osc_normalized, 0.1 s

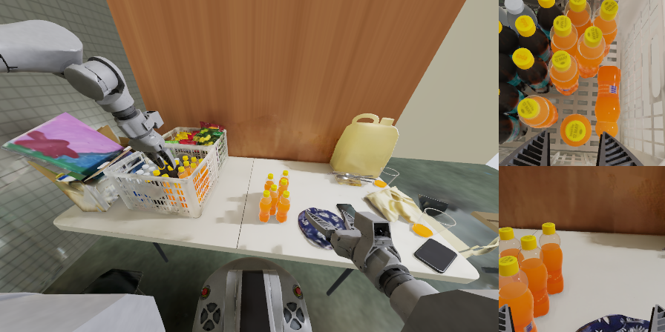R 212 -252 184, 93 2 -37, 1 -100 -1, 119. L 390 361 272, 32 -4 -95, -12 -99 0, 44. Base. Camera -117 23 600, 84 -1 -55, -1 -100 1

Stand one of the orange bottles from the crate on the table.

[0.000, 0.000, 0.000, 0.000, 0.000, 0.000, -0.98, 0.024, -0.006, -0.070, -0.002, 0.006, 0.057, 0.24, 0.000, 0.000, 0.000]
